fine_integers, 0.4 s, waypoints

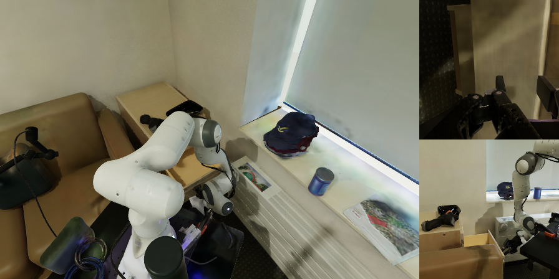R 435 71 -268, 40 71 -58, 30 50 81, 40. Camera -252 -319 938, 66 29 -70, 40 -92 0
43527,7086,-26786,6854,25190,13072,4039

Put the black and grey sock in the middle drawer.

44267,6804,-22541,6699,25042,13125,4022
